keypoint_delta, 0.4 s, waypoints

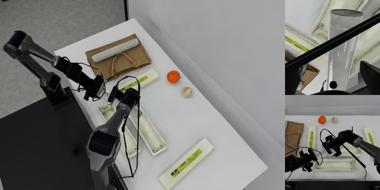R -85 964 522, -16 92 36, -45 26 -86, 99. L -230 988 599, 40 92 4, 47 -24 85, 42. Camera 1157, 0 86 51, 100 0 0

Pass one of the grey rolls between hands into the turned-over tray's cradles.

R497512504504498506499502499 L505490498491504463531485534
